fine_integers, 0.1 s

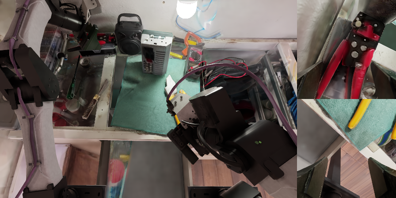R 170 -139 77, 32 22 -92, 69 -72 7, 76. L 572 213 65, 33 -63 -70, -90 -42 -4, 87. Camera 77 -7 568, 41 1 -91, 1 -100 0
16980,-13866,7695,-27778,-11299,-5963,7568,57233,21342,6476,21747,-14066,9430,8700

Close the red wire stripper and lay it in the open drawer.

22914,-13209,9284,-27246,-10088,-7526,8191,57220,21355,6476,21741,-14066,9429,8700
